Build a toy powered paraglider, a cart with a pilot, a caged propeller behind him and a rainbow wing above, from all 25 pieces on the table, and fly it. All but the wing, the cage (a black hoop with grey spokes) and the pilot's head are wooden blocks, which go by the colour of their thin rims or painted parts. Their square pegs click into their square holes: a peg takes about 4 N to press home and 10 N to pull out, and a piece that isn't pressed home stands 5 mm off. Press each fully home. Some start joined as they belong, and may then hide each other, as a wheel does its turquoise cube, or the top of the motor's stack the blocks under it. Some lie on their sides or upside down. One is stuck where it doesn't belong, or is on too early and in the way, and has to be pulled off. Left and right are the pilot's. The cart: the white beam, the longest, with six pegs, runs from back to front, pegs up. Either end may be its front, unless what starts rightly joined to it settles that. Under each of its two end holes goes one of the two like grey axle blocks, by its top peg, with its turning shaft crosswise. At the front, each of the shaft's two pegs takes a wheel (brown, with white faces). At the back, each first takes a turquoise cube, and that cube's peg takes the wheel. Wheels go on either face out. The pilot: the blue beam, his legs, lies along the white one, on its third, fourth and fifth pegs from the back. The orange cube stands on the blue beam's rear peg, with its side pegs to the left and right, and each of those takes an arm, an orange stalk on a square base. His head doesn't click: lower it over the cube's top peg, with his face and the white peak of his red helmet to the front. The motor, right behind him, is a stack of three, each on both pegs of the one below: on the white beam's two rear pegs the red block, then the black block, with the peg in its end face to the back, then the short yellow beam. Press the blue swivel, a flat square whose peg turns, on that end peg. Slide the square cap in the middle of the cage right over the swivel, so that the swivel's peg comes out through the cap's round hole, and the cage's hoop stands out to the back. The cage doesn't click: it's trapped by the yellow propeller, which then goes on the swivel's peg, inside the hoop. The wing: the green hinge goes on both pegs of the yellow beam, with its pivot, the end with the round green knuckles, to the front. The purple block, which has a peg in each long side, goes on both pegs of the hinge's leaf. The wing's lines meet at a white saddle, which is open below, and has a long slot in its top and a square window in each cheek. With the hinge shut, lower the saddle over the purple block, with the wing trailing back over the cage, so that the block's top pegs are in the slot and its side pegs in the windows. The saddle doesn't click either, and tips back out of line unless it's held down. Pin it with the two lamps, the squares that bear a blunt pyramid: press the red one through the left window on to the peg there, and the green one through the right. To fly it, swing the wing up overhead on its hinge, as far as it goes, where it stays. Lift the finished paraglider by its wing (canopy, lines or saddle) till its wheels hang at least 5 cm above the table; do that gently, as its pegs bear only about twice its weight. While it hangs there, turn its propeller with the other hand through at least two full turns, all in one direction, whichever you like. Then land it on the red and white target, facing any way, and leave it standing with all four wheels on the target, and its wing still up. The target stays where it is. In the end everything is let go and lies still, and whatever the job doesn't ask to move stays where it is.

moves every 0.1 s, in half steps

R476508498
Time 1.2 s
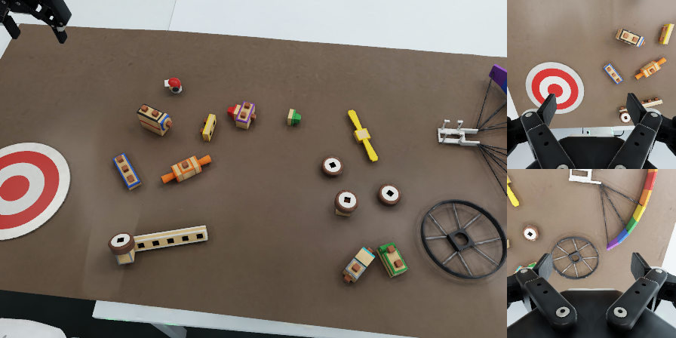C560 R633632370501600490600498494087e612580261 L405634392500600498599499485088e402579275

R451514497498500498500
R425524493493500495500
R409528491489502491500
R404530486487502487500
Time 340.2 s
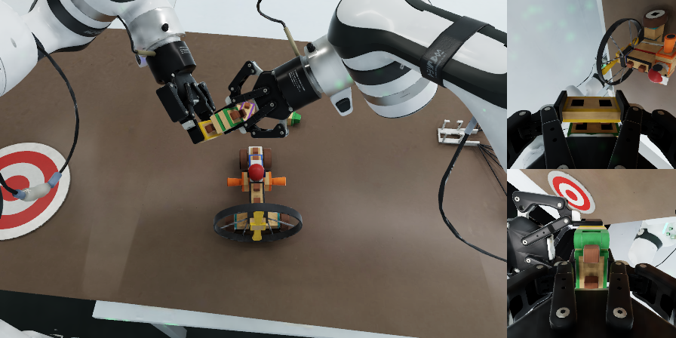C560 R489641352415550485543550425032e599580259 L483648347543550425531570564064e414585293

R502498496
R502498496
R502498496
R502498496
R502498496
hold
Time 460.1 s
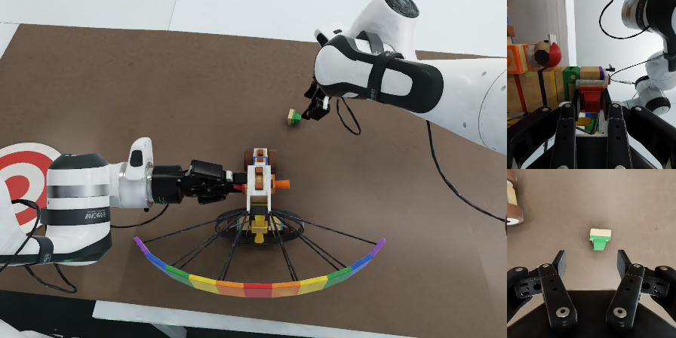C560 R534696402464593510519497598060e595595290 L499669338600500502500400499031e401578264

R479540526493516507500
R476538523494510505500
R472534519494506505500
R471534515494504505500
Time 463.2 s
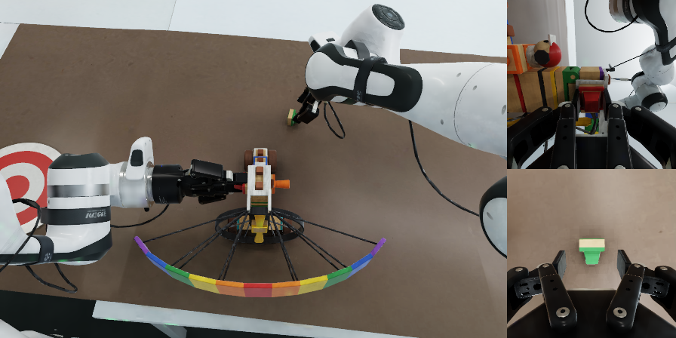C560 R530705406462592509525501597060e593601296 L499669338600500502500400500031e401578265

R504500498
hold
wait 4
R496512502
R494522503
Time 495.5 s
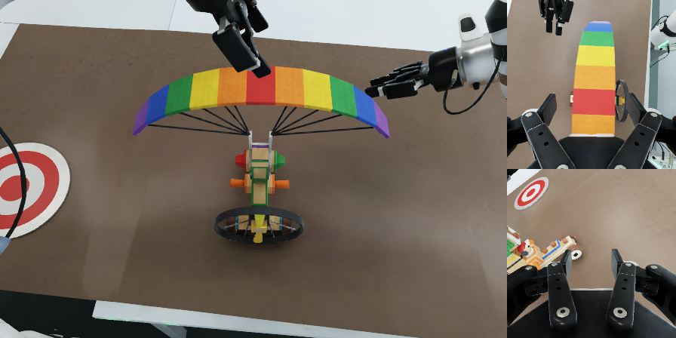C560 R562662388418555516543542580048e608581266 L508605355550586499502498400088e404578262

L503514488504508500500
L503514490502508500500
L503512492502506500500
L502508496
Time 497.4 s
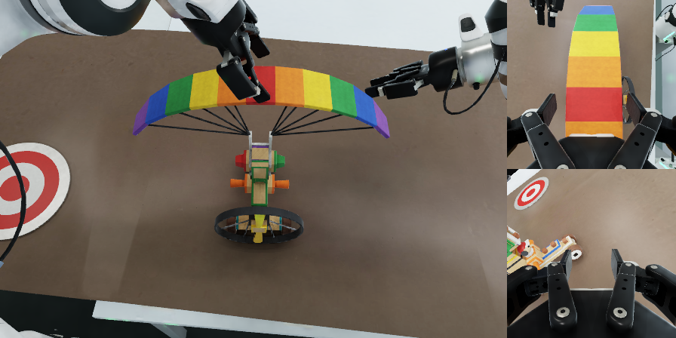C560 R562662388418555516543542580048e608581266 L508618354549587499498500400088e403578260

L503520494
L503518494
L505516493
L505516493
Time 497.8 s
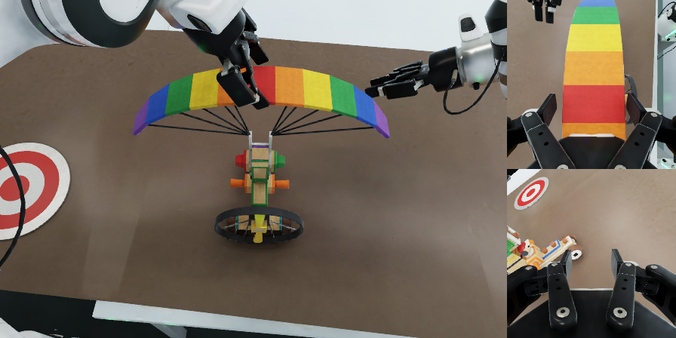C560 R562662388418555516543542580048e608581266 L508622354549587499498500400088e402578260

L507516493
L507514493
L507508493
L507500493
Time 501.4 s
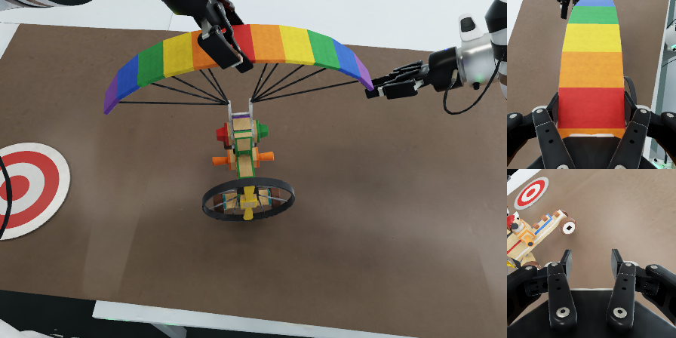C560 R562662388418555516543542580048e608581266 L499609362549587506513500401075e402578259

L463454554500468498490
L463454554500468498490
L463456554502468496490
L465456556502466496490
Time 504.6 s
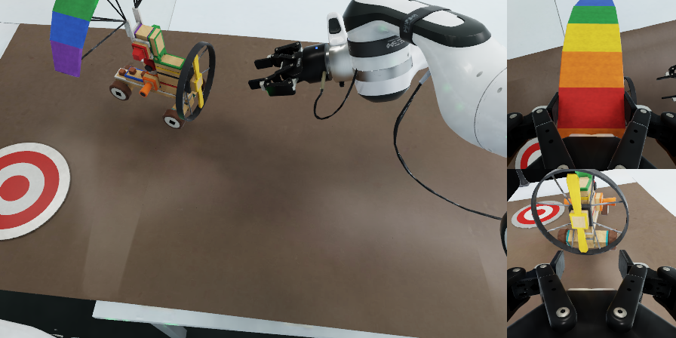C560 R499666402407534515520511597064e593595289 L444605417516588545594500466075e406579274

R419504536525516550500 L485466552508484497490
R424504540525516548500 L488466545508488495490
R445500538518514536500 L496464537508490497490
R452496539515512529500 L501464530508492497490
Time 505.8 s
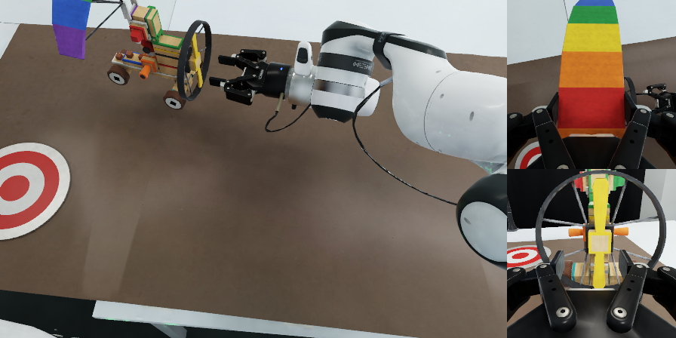C560 R479667408403503525526502597064e588606299 L442600424515586549596499472075e406580280

R476496524501506508500
R476498524501506506500
R482500524501506506500 L498502496
R488500523501508506500 L498502496
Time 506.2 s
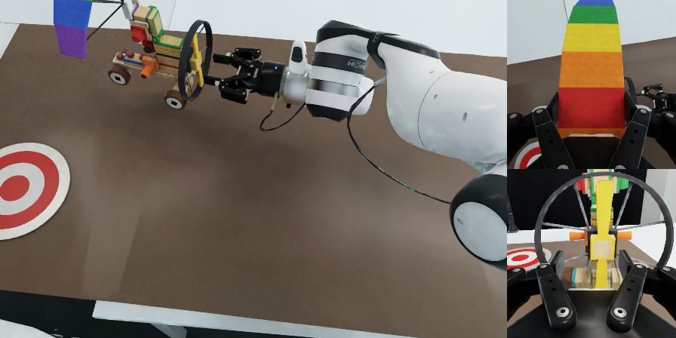C560 R476666408403502525525501597064e586607300 L442601424515586549596499472075e406580280

R494500523499508506500
R498500520499508506500
R498498520498508504500
R498498518500508504500
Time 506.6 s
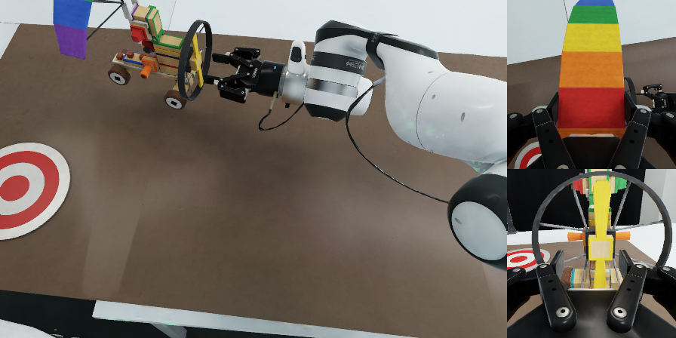C560 R476666409403501526526502597064e586608300 L442601424515586549596499472075e406580280

R498500516500506504500
R499500510
R501502508
R505500506
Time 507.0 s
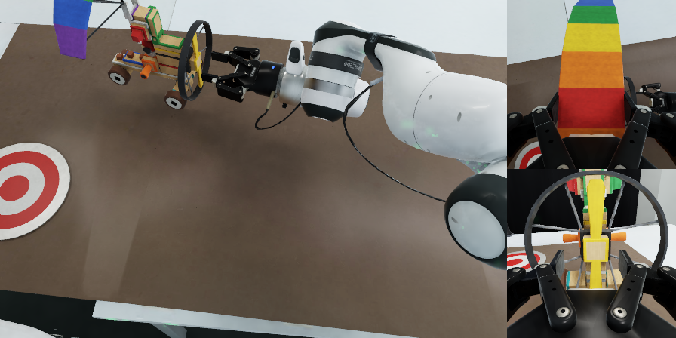C560 R475667411404500528528502596064e586609301 L442601424515586549596499472075e406580280

R504498502
R504496500
R504496498
R502498496
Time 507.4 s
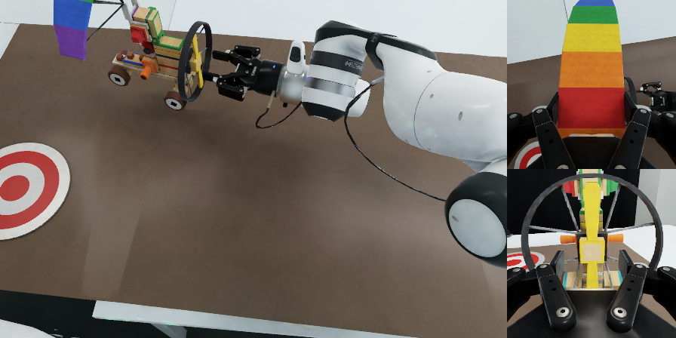C560 R476667411404500528528502596064e586609301 L442601424515586548596499472075e406580280

R502498496 L500498496
R500500496 L500498496
R500500496
hold
hold
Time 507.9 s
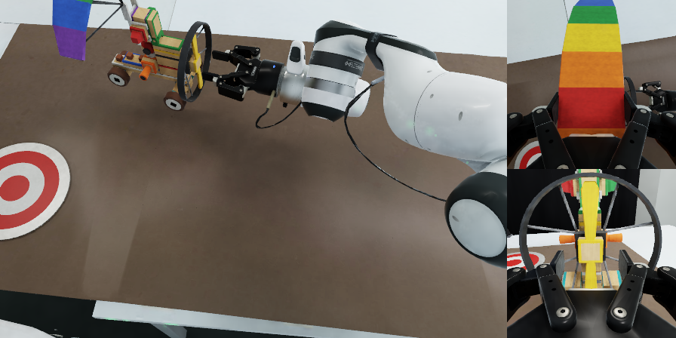C560 R476667411404500528528502596064e586609301 L442601424515586549596499472075e406580279

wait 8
R492504499
R484510502500500502500
R484510502467498511500
R486510503434498521500
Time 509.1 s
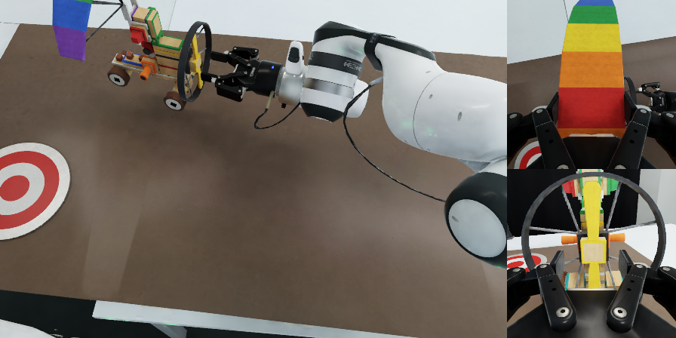C560 R474667410404499528528509596064e586609301 L442601424515586549596499472075e406580279

R491508507404500530500
R495506509393500531500
R491506513420500522500
R485506516453500513500
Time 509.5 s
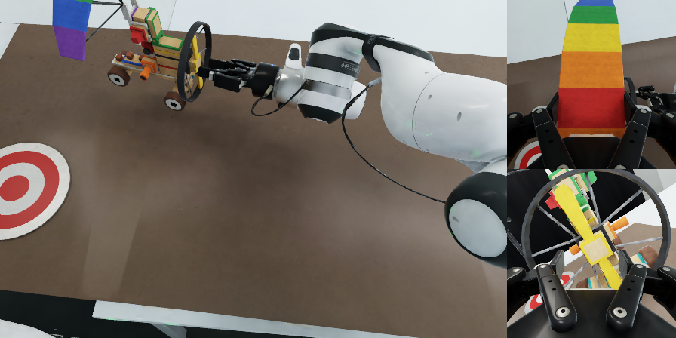C560 R473667410404499528524552582064e586610302 L442601424515586549596499472075e406580279

R478506518479498506500
R474506523488498503500
R472508525492498503500
R472510525494498501500
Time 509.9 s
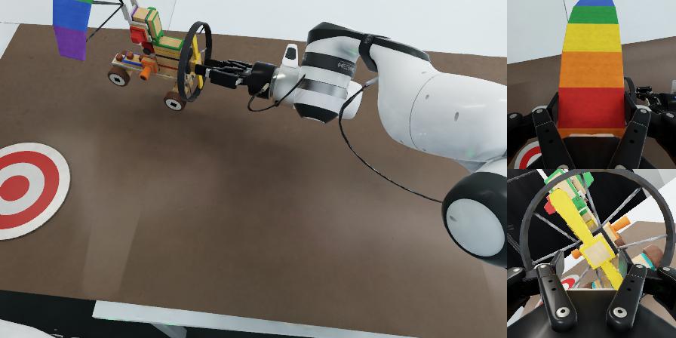C560 R471666410404498529522557579064e585611302 L442601424515586549596499472075e406580279

R472510523494498501500
R470510521494498499500
R470510519494498499500
R474508517
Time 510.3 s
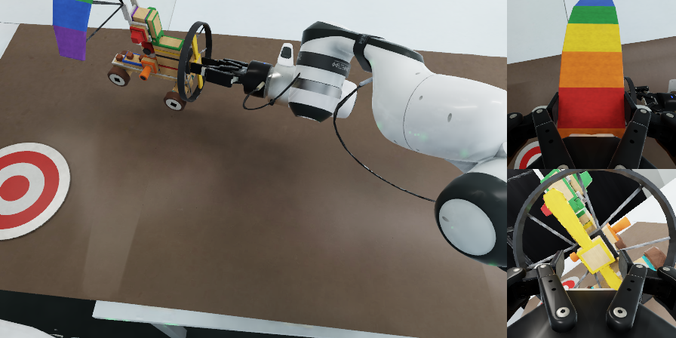C560 R469666411404498529522557579064e584613303 L442601424515586549596499472075e406580279

R480510516
R485510516
R489510515
R489510513
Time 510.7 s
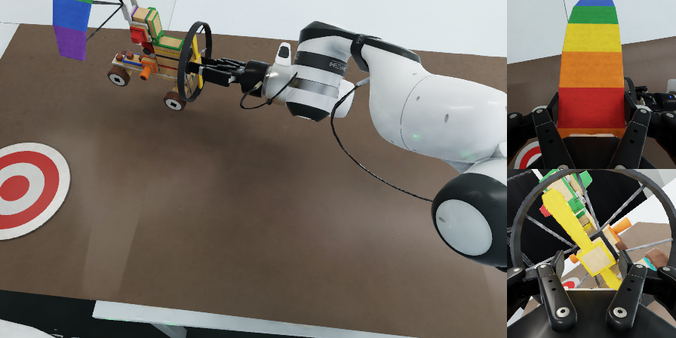C560 R468666412404497529522558579064e583613303 L442601424515586549596499472075e406580279

R489510513
R491508511
R493506509
R494504505
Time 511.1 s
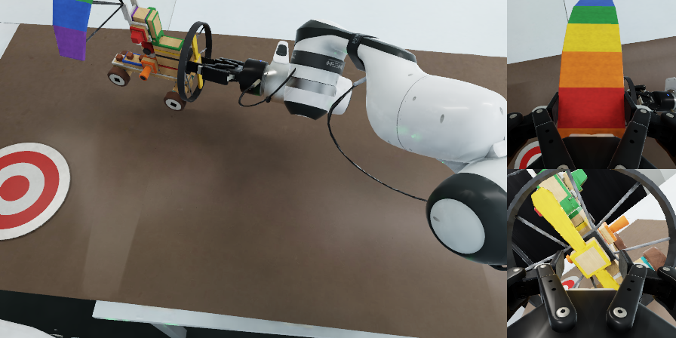C560 R467668413404499528522559578064e583615305 L442601424515586549596499472075e406580279

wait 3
R504498498
R504498498
R504498498
R504498498
R504498498
R504498498
R504498498
R502498498
R502498496
R502498496
R502498496
R502498496
R502498496
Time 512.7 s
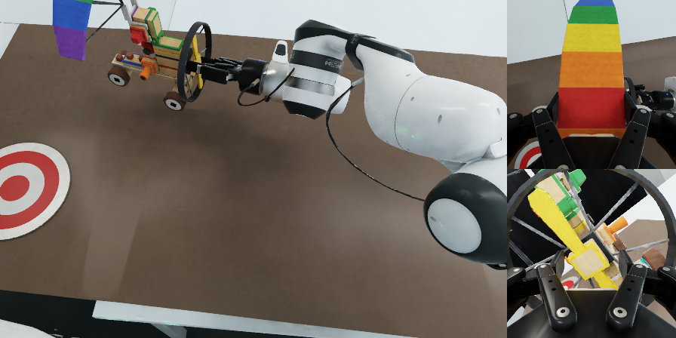C560 R466668414404499528522559578064e582616305 L442601424515586549596499472075e406580279

R502500496
R502500496
R502502496
R502502496
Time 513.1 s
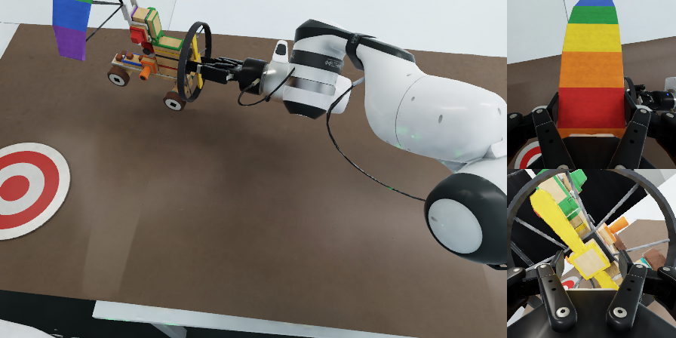C560 R467668414404499528522559578064e582616305 L442601424515586549596499472075e406580279

hold
hold
hold
hold
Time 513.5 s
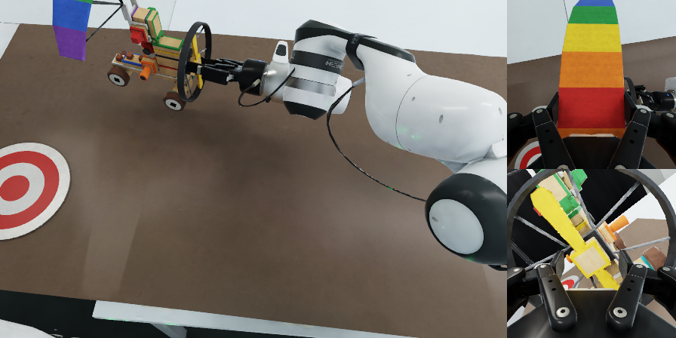C560 R467668413404499528522559578064e582615305 L442601424515586549596499472075e406580279

hold
R500500502459500512500
R500500502418500524500
R500500502387498533500
R500500502375498537500
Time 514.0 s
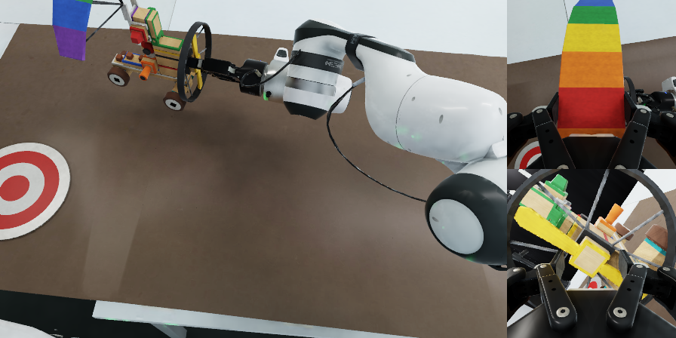C560 R467668413404500527513587547064e583615305 L442601424515586549596499472075e406580279

R500498504369500539500
R501498506367500539500
R501500506365500542500
R501502506365500542500
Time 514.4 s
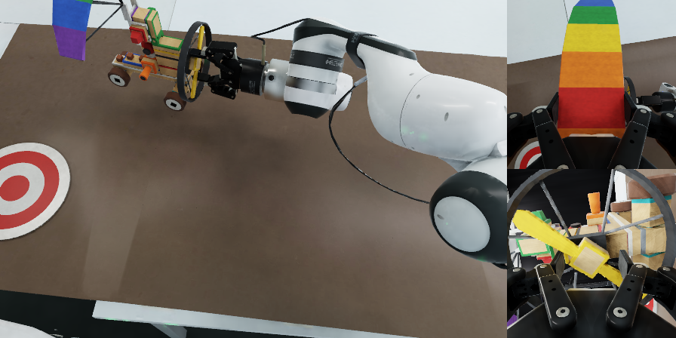C560 R467667412404500527494598479064e584615305 L442601424515586549596499472075e406580279

R501504508365500542500
R501504510365500542500
R499504512366502544500
R499506512366502544500
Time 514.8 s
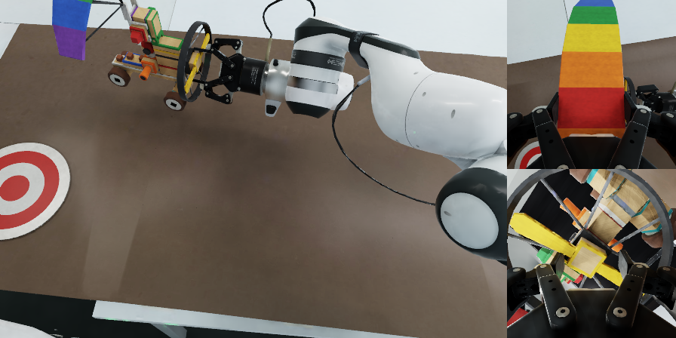C560 R467667412404501527478557421064e585615305 L442601424515586549596499472075e406580279

R499508512366502544500
R499508514366500544500
R500508516366500544500
R500508516366500544500
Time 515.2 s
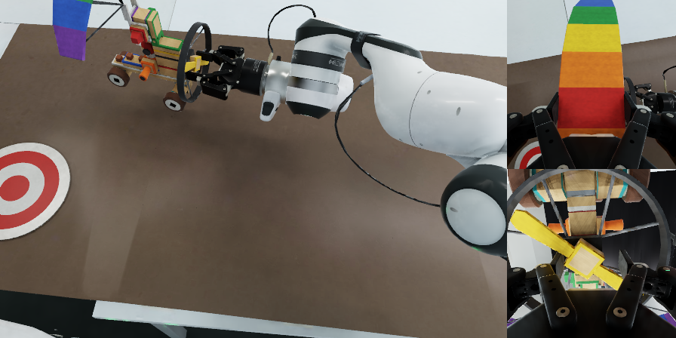C560 R467667411404501527473486405064e587615306 L442601424515586549596499472075e406580279

R500508516366502544500
R502508516366502544500
R502508516364502544500
R502508516364502544500
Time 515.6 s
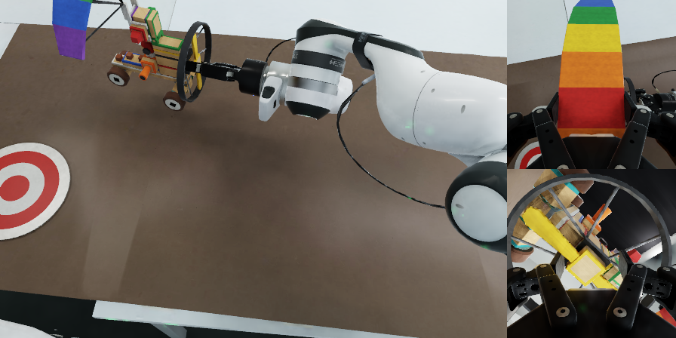C560 R466667411404501527482422440064e588616307 L442601424515586549596499472075e406580279

R502506518407502531500
R502506518448502521500
R525504512479502512500
R543504506491502509500
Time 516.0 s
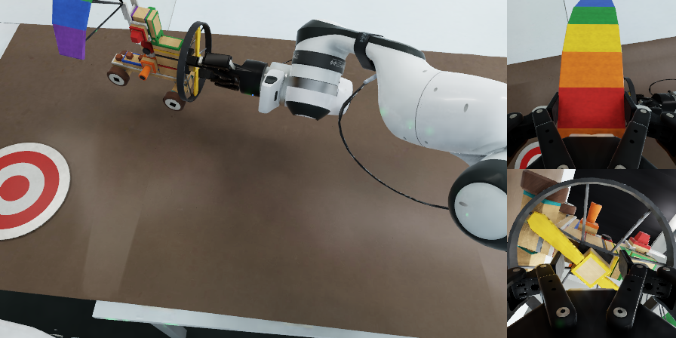C560 R467668411404501527489406466064e589616307 L442601424515586549596499472075e406580279

R555502503495502507500
R546494501499502506500
R532488499544502494500
R516484496589500481500
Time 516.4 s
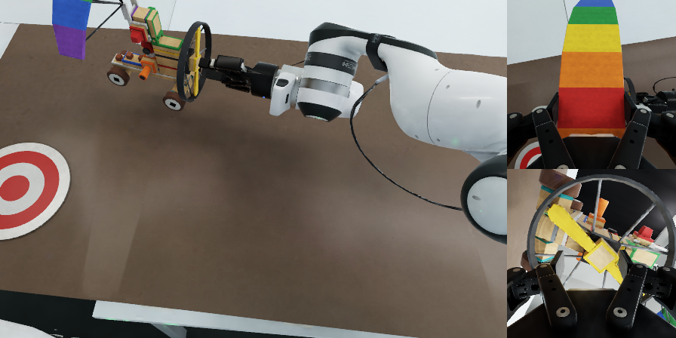C560 R473670412404501528487410459064e593615308 L442601424515586549596499472075e406580279

R508484497624500469500
R506486499639500466500
R506490503645502463500
R502490504647502461500
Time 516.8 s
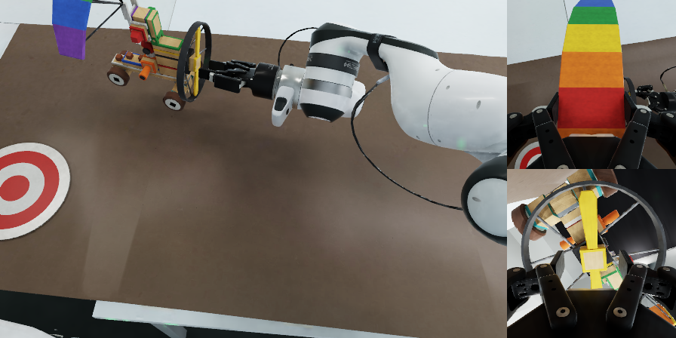C560 R473669411404500528476450417064e593614307 L442601424515586549596499472075e406580279

R500488504649502461500
R500486504649502461500
R500486504649502463500
R501486506649502463500
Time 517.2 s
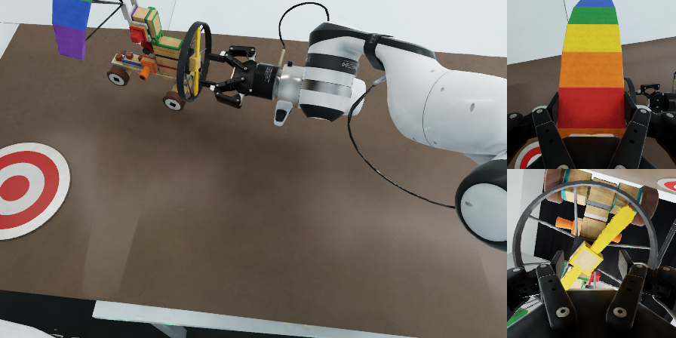C560 R473670411404501527474526407064e591613306 L442601424515586549596499472075e406580279

R501486506649502463500
R501486508649502463500
R501484508649502465500
R499484508647502465500
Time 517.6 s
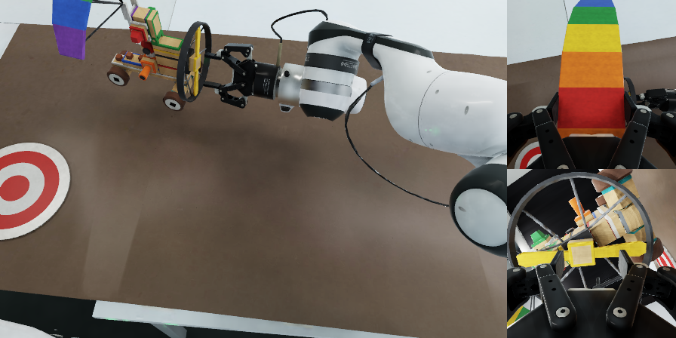C560 R474669411404502527491591461064e588612304 L442601424515586549596499472075e406580279

R499486506649504465500
R499488506649504465500
R498488504649502463500
R498488504651502463500
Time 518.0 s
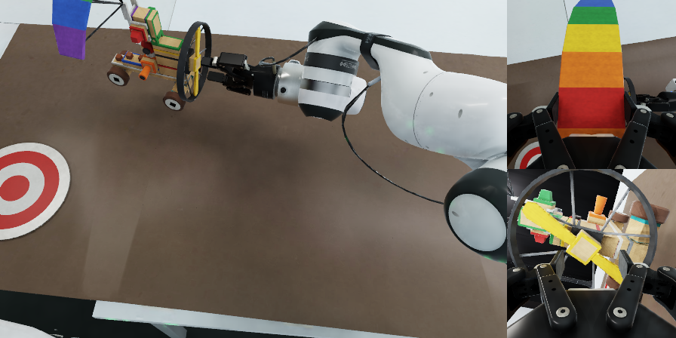C560 R474669411404501527511594533064e587611303 L442601424515586549596499472075e406580279

R492488505608502475500e494502499
R485488508565502487500
R477490510530502497500
R473490513516504502500
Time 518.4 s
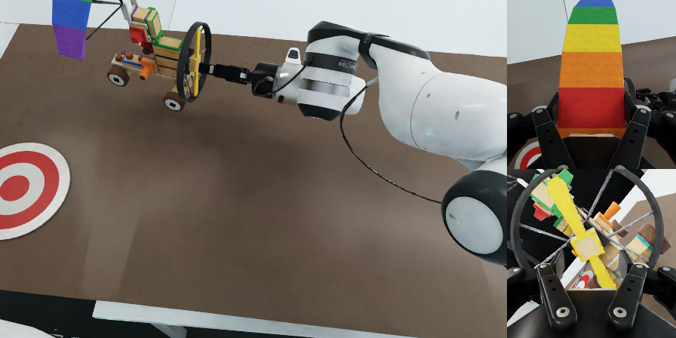C560 R473669410404502526518576562064e586611303 L442601424515586549596499472075e406580279

R470490517510504503500
R470492521508504503500
R470496525506506503500
R469498527507506505500
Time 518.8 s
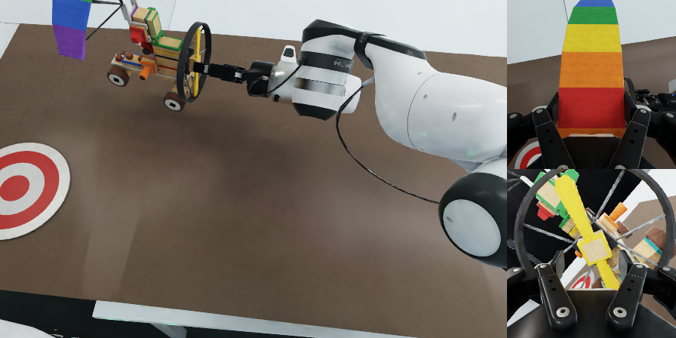C560 R471667410403502526518575563064e585611302 L442601424515586549596499472075e406580279

R469502529507504505500
R473504529505504506500
R479506530505506506500
R483508528505506506500
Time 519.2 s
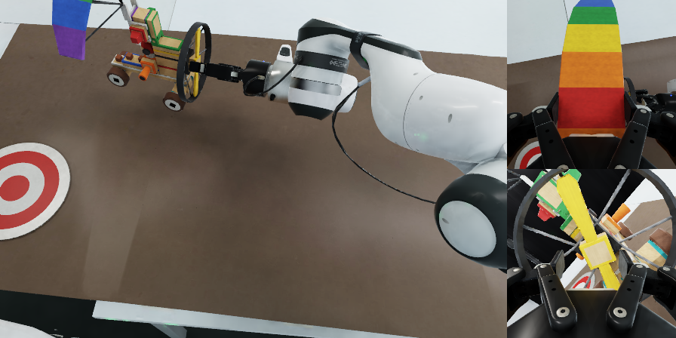C560 R468667410403501526518575564064e584612303 L442601424515586549596499472075e406580279

R485506528505506506500
R487506527505504506500
R486504525505504506500
R486504525505504506500
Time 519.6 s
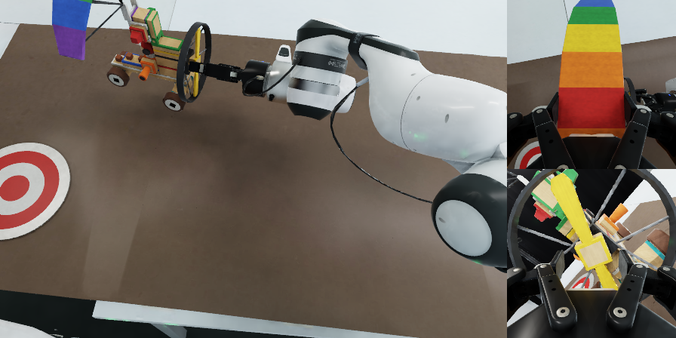C560 R468668411404501526518575564064e583613303 L442601424515586549596499472075e406580279

R488500521505504506500
R493494515
R497492506
R502490502
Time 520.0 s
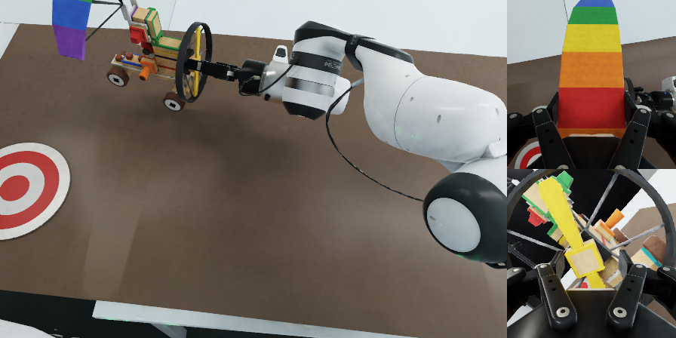C560 R466668414404498528518574565064e582617305 L442601424515586549596499472075e406580279

R504492498
R504494496
R503498494
R503498494
R503498494457500510500
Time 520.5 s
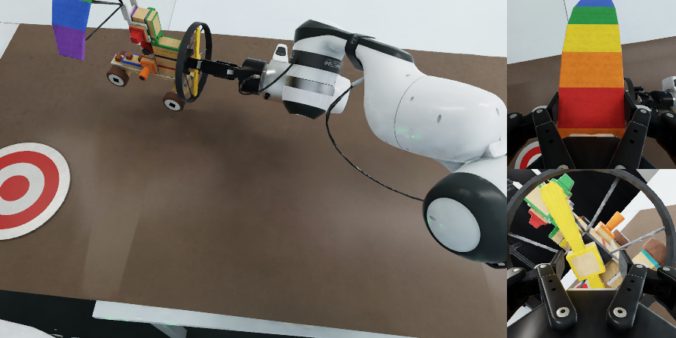C560 R466668414404498528517575564064e582617305 L441601424515586549596499472075e406580279

R503498494414498523500
R503498494379498534500
R505498493363496540500
R507500493357494540500
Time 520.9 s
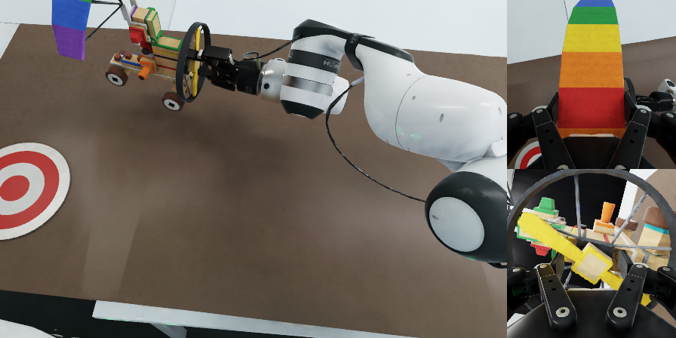C560 R465667414405497530501599513064e583617305 L441601424515586549596499472075e406580279

R509506493357492540500
R509510493355492541500
R507514493355492541500
R505516491355492541500
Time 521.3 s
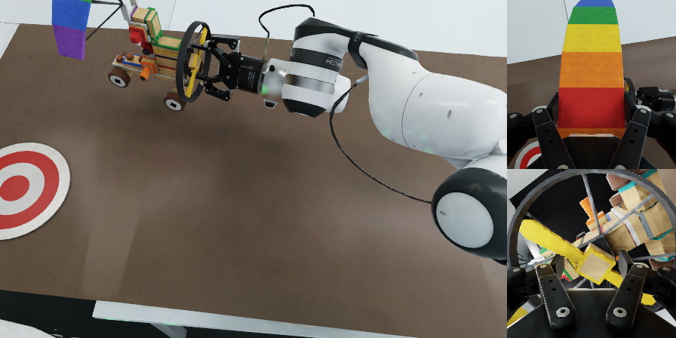C560 R466666415405498531482585451064e585617306 L441601424515586549596499472075e406580279

R503514492357492540500
R503514494357492540500
R505514493358492542500
R505514493358492542500
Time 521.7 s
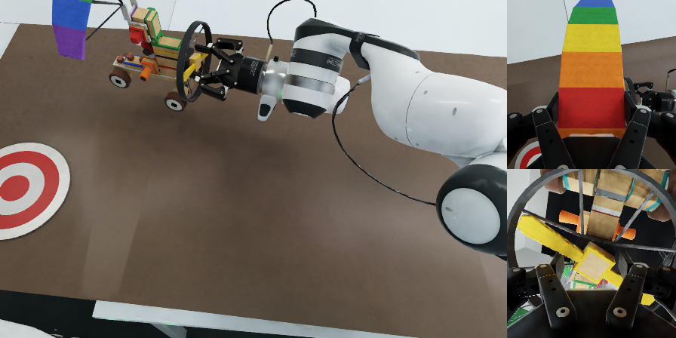C560 R466666414405498531469515406064e586617307 L442601424515586549596499472075e406580279

R505514493358490542500
R505514493356490543500
R505514493355490541500
R506514495357492540500
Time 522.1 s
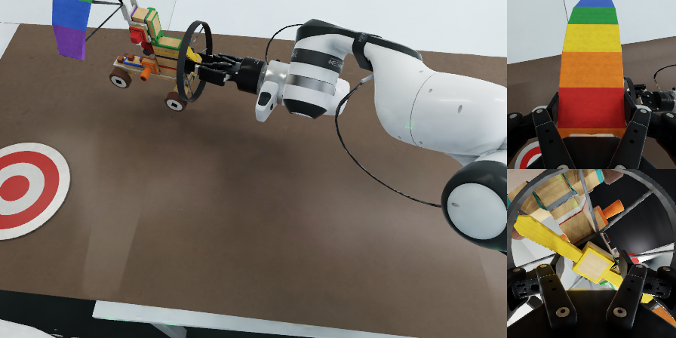C560 R466666414405498530477441422064e588618308 L442601424515586549596499472075e406580279

R506512495357492540500
R508512495358492542500
R508514495356492543500
R508516495398492528500
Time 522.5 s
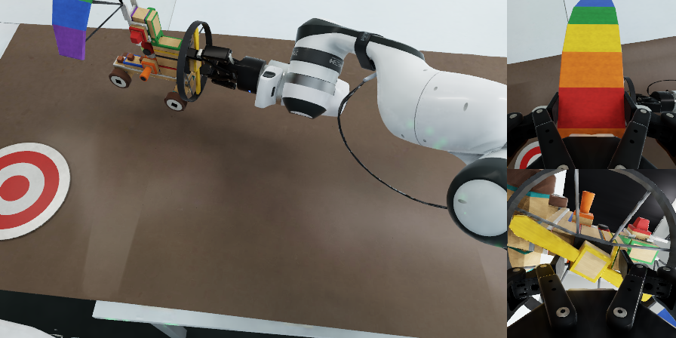C560 R466666414405498530496402481064e589618309 L442601424515586549596499472075e406580279

R508516495441494516500
R529516487475494507500
R544516481486496501500
R556516476490496501500
